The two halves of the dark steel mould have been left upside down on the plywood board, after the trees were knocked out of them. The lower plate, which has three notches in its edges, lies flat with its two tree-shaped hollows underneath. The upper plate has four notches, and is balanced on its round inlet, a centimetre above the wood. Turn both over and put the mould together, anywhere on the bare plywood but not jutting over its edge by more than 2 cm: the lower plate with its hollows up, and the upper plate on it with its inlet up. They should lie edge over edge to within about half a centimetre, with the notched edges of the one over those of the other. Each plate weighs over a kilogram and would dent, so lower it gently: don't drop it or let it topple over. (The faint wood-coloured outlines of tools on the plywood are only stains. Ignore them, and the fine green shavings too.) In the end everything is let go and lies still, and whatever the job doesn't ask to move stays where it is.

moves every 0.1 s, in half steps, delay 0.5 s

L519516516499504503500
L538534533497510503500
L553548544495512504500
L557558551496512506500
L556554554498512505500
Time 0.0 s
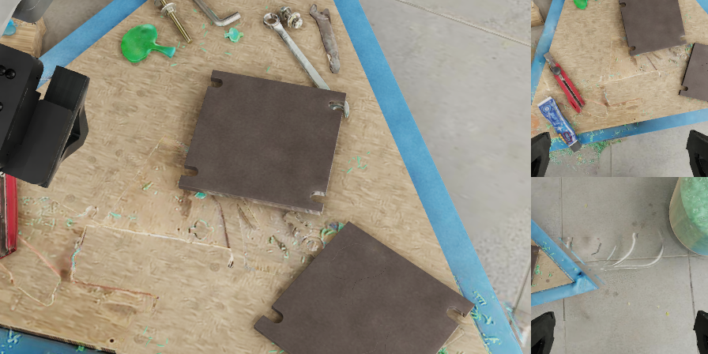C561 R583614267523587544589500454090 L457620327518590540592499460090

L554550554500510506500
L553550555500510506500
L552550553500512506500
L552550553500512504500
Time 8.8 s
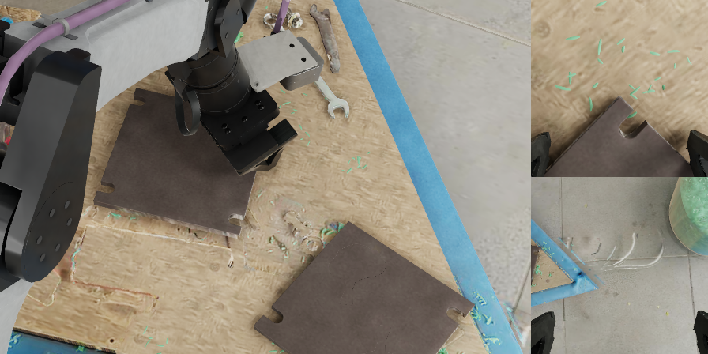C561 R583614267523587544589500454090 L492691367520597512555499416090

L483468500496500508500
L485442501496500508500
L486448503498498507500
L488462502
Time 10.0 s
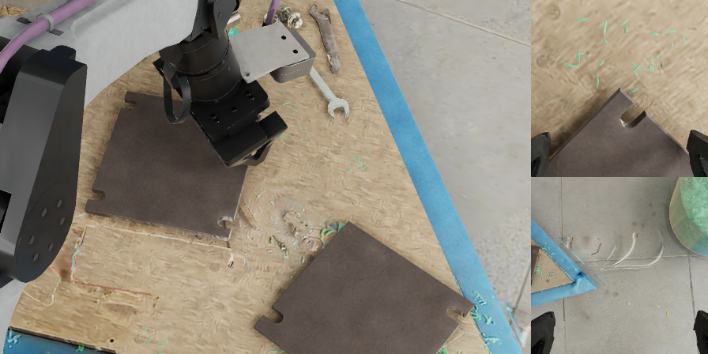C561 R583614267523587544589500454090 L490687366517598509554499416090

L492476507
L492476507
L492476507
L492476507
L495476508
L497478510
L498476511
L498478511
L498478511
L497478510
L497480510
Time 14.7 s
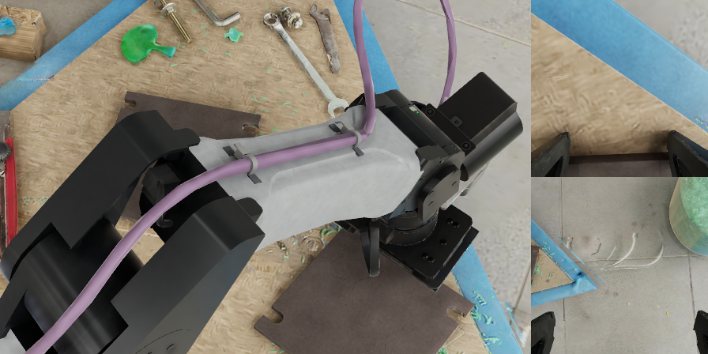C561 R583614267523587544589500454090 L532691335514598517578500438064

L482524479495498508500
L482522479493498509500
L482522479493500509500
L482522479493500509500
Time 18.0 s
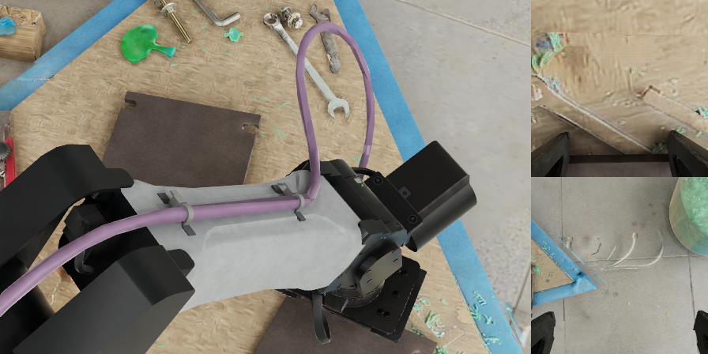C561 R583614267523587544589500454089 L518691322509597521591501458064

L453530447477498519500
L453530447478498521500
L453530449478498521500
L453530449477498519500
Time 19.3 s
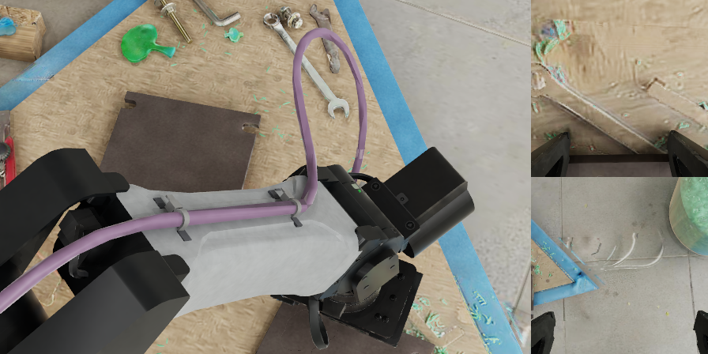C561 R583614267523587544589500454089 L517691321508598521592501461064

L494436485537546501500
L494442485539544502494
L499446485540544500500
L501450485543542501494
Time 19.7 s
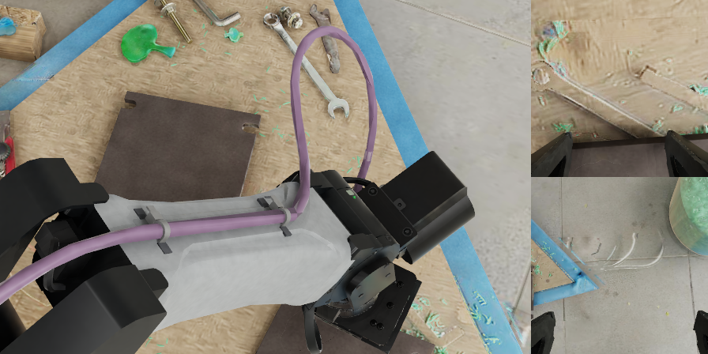C561 R583614267523587544589500454089 L516688319509597523587504451059

L502450482543542501500
L502454482543540501495
L502456482545538500500
L499460481546536502494
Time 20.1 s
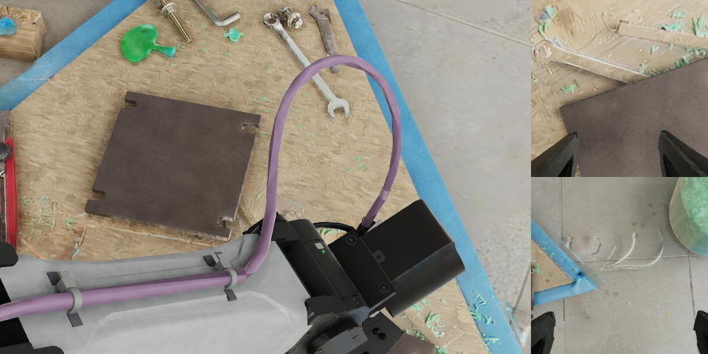C561 R583614267523587544589500454089 L512682311512594532572514432052

L501462480546536502500
L501464480546534504494
L501468478546532504500
L502472478546532504500
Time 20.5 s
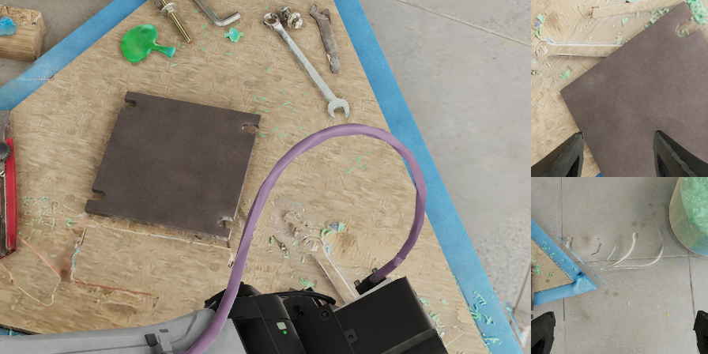C561 R583614267523587544589500454089 L509678303516589542553528420045

L500476477546530504500
L501480478546528504500
L502484478546526504500
L504492482544524505500
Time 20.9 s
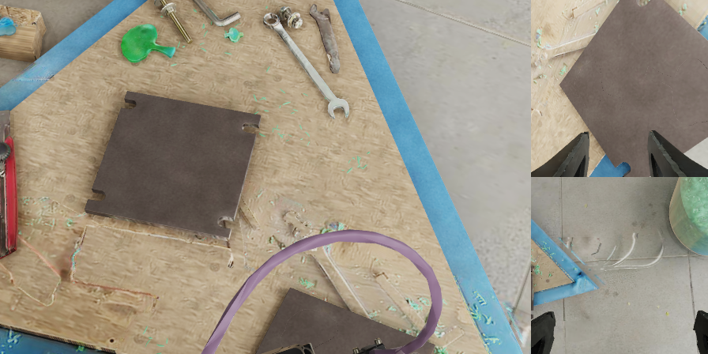C561 R583614267523587544589500454089 L506677295521583552532545416038

L504498483544522505500
L509496497535514502500
L511502502532512501500
L517500504532510499500
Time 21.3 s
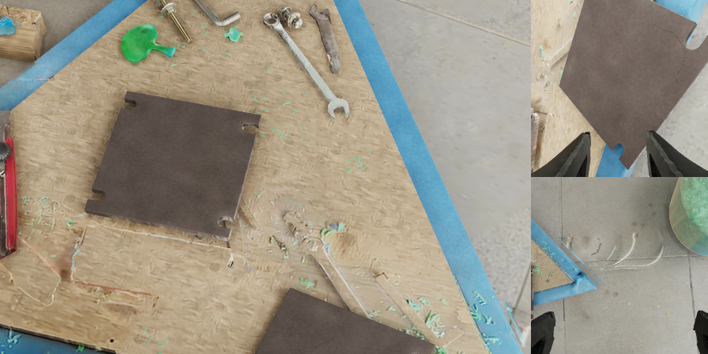C561 R583614267523587544589500454089 L502679288525575562509562422037

L515506501532512499500
L517498500524508495500
L519494506521506492500
L522492509519504493500
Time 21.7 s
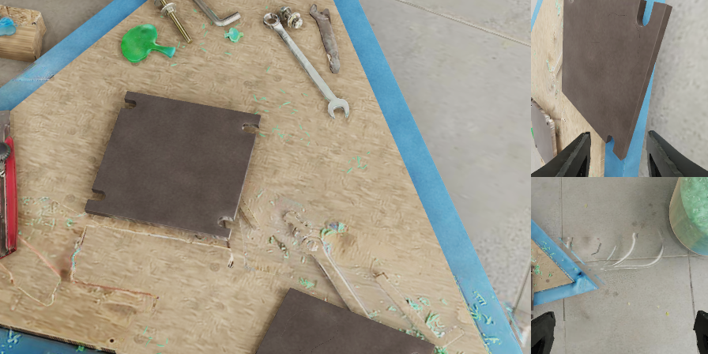C561 R583614267523587544589500454089 L500682283529566569492574433037

L518498508519504495500
L517500506518506497500
L517500506518506497500
L517500506518506496500
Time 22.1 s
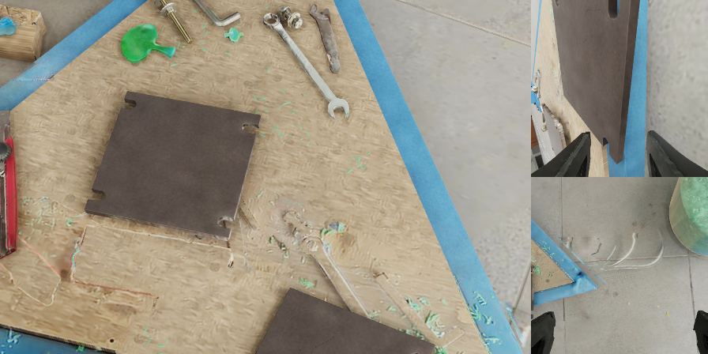C561 R583614267523587544589500454089 L500686282531560574483580442037

L519494506515504494500
L517488504512502491500
L518482504508500488500
L517484504508498488500
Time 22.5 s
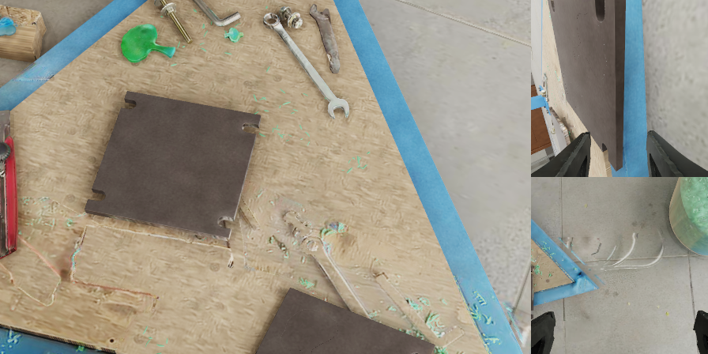C561 R583614267523587544589500454089 L500688282532557576478583448037

L513486506507498491500
L513486506507498491500
L512486504507498491500
L510486505507498491500
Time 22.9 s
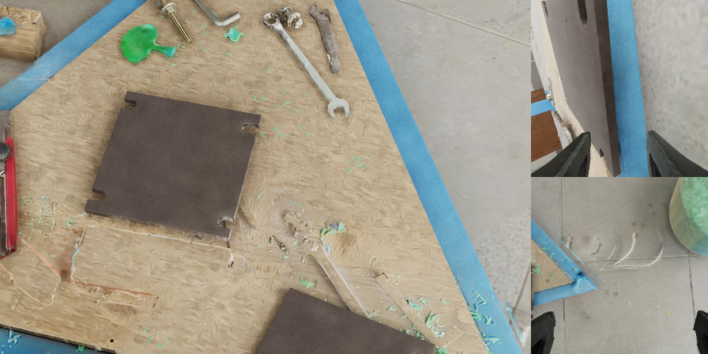C561 R583614267523587544589500454089 L500690282533554577475584452037

L510486505505498492500
L511488507505496492500
L511488507505496492500
L513486506505498492500
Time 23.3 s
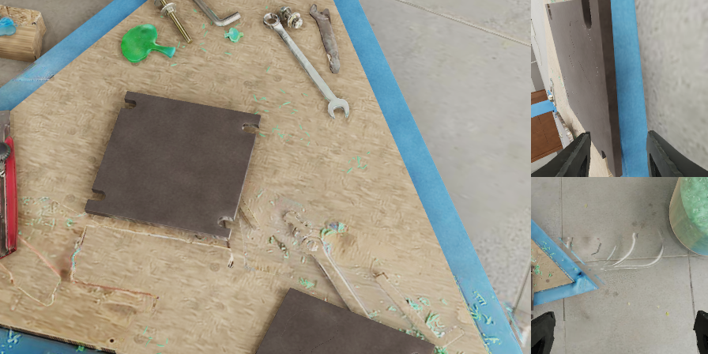C561 R583614267523587544589500454089 L501689282534554578475584452037

L513486506505498492500
L511488507505496492500
L511488507505496492500
L510488505505496492500
L510488505505496492500
L511488507505496492500
L513486506505496490500
L511486507505496492500
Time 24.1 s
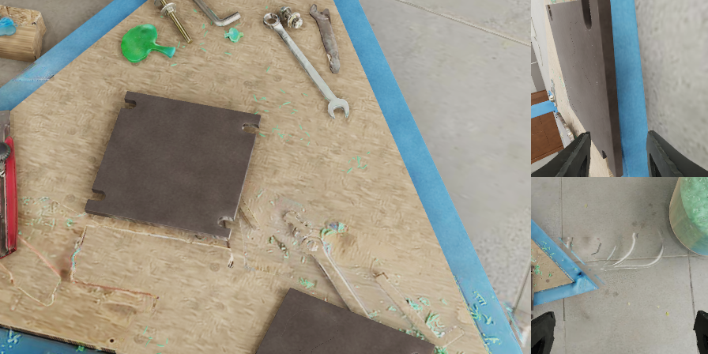C561 R583614267523587544589500454089 L501689282534553578475585453037

L511488507505496492500
L511488507505496492500
L510488505505496492500
L511488507505496492500
L511488507505496492500
L529494527508492486500
L546502549511488483500
L548502555511490483494
L548492548510492481494
L548480531507498478493
L540484526504498483500
L532486516503500486494
L524490508502500489500
L525478510504496483494
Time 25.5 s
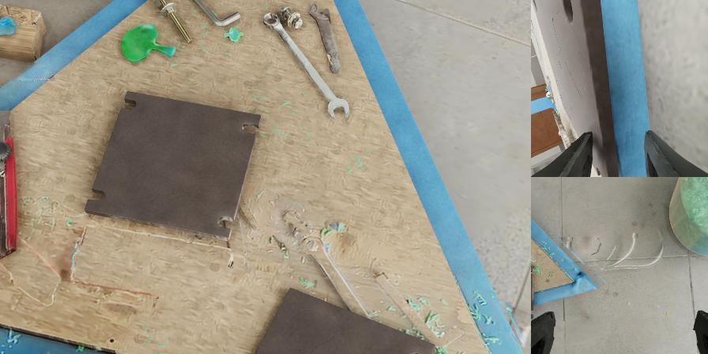C561 R583614267523587544589500454089 L502693288530552580476585454033

L528468511506494481495
L531450514507492478492
L532432518508492476493
L534408523508492476487
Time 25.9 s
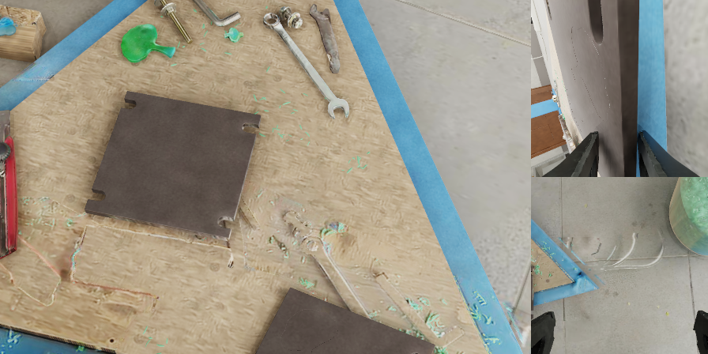C561 R583614267523587544589500454089 L505692290532550581478587456026

L536392527511492477488
L539380535511492479487
L538382539511492483491
L538398544495494493488
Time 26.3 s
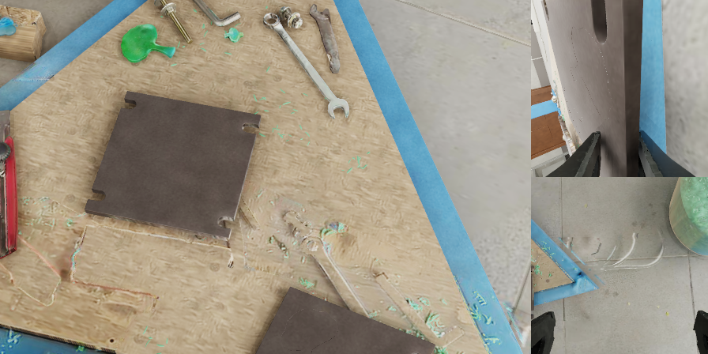C561 R583614267523587544589500454089 L505692290532550580478587455022

L537416542481498501490
L534434539466500506493
L530438536463502510493
L528444536461504510493
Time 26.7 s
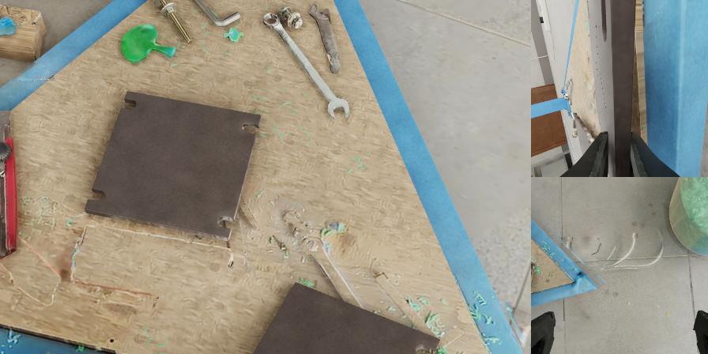C561 R583614267523587544589500454089 L507681293534548581482588456012

L526450535460504513493
L523456534458506513493
L523462532457506516493
L523470532455506517493
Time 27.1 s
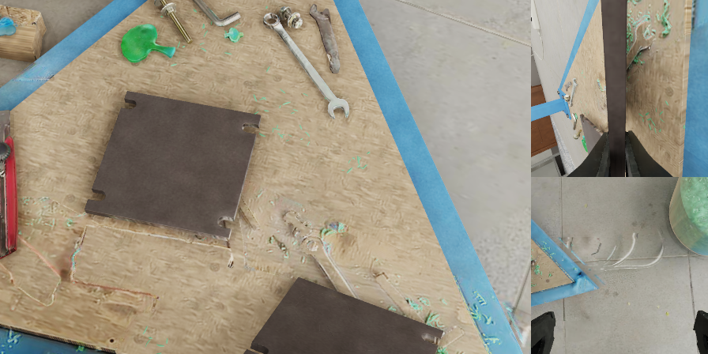C561 R583614267523587544589500454089 L510673298529559575478580445008

L520476531453506517493
L519482529455508517493
L517488522459508515493
L512494515464508513493
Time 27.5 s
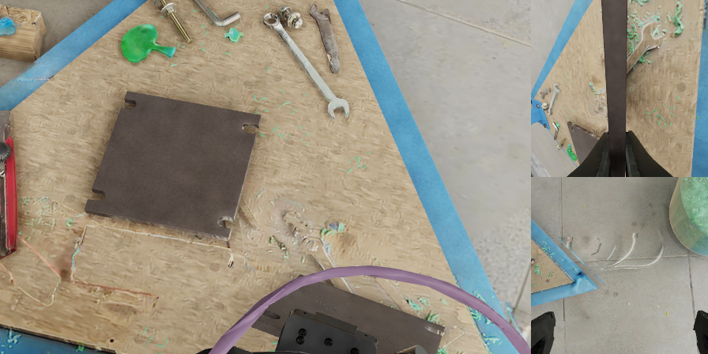C561 R583614267523587544589500454089 L512667303523577559472563428008

L510498509470508511493
L509500507474508510493
L512500508476508509493
L511500507476508509493
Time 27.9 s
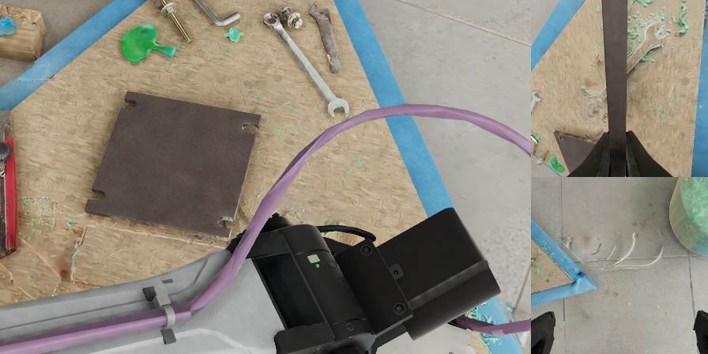C561 R583614267523587544589500454089 L515664309514591540467542415008

L509502507478508508493
L507504502482506504493
L503504497488506502493
L502504495492506501493
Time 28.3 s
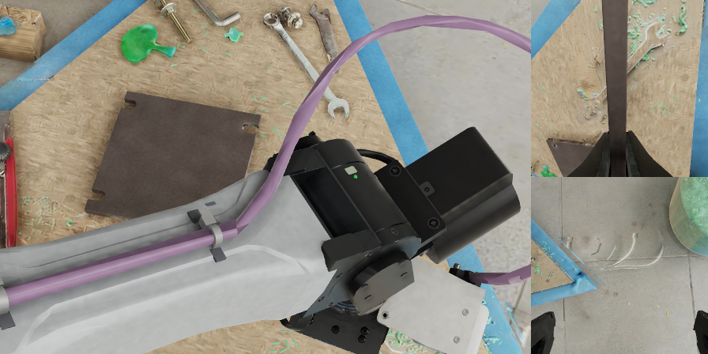C561 R583614267523587544589500454089 L516662313510596528466529411008

L502506493492506501493
L502506493492506501493
L504506492492506501493
L504506492492506501493
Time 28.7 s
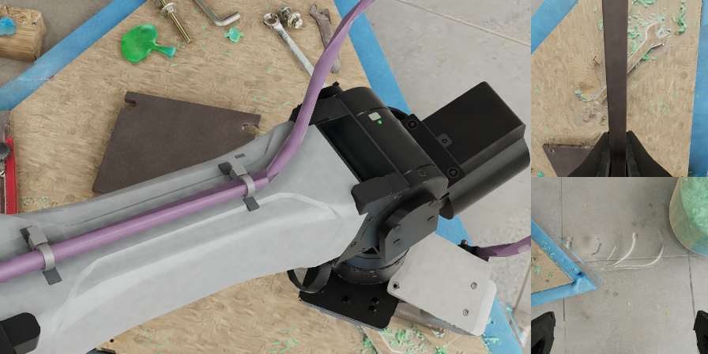C561 R583614267523587544589500454089 L517662315507598520465522409008

L502506495492506501493
L502506495492506501493
L502506495492506501493
L504504492492506501493
L504506492492506501493
L504506492492506501493
L504506492492506501493
L504504492492506501493
L504506492492506501493
L504506492492506501493
L502504493492506501493
L504506492492506501493
L504506492492506501493
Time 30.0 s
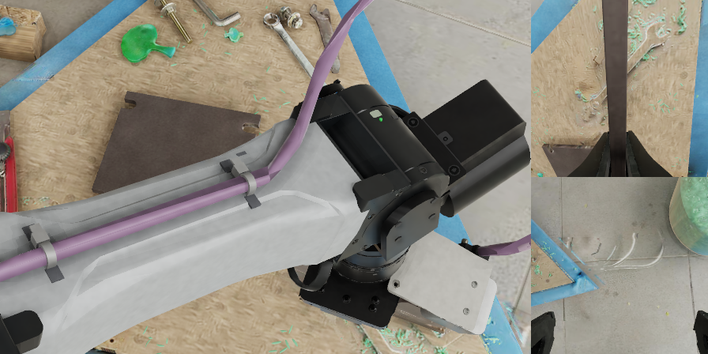C561 R583614267523587544589500454089 L517662315507598520465521409008

L503506490494506500493
L503506490494506500493
L502506493494506500493
L502506493494506500493
L502506493494506500493
L503512501494504500508
L502518510494500500500
L504518511494500500514
L506516511494502500506
L507516512
L512504521
L517498528507498491500
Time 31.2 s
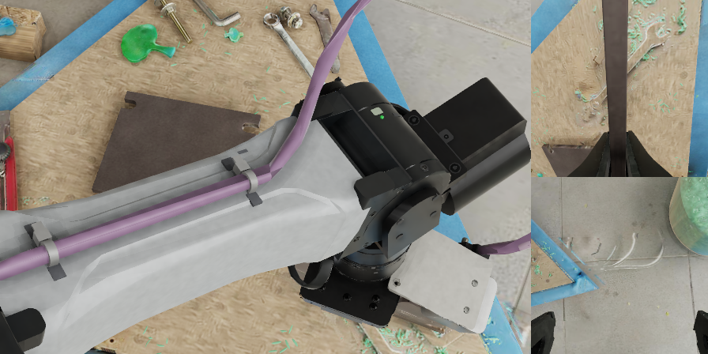C561 R583614267523587544589500454089 L517662316506598520465521409008

L517498528507496491500
L517498528508496493486
L517498528508496493486
L513502517502498495491
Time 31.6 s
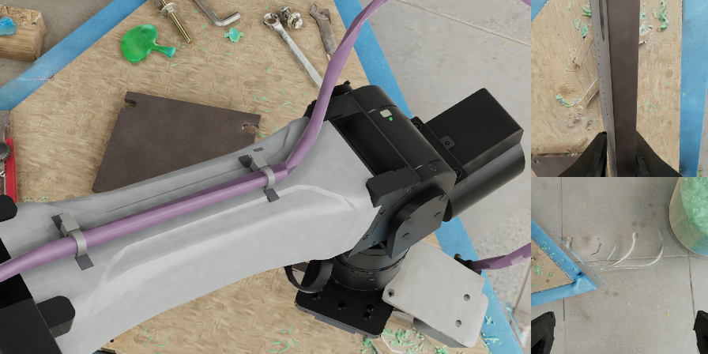C561 R583614267523587544589500454089 L516665313502599513462513408015

L507504506499498498493
L507504506499500498493
L507504506499500498493
L511490507502500493493
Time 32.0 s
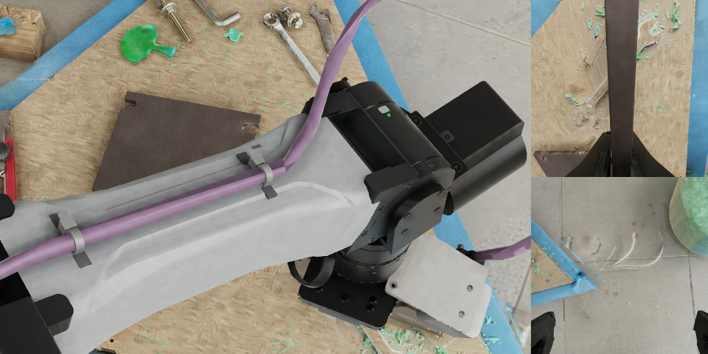C561 R583614267523587544589500454089 L517665316504599516463517409009

L516476509507500489493
L526454518513498482493
L535430530519498476493
L533406532522498473493
L537382535524498472493
L535362532523498470493
L536348534525498469493
L539366537526496467493
L537386535523474464493
L531406531518452461493
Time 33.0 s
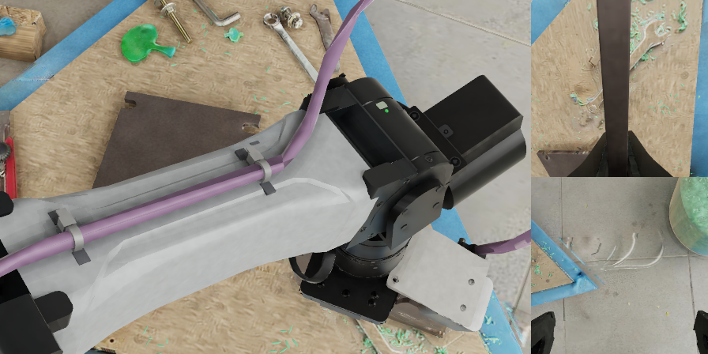C561 R583614267523587544589500454089 L517664316504599516463517408008

L528410530513418455493
L533410532512394446493
L539408537512376440493
L542408538511368438493
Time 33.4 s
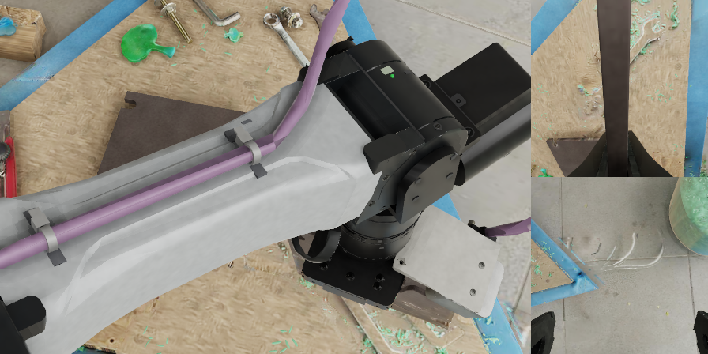C561 R583614267523587544589500454089 L517656316505599516464517408008

L542408538511362438493
L542408538511360438493
L540408538511360438493
L541408540511358438493
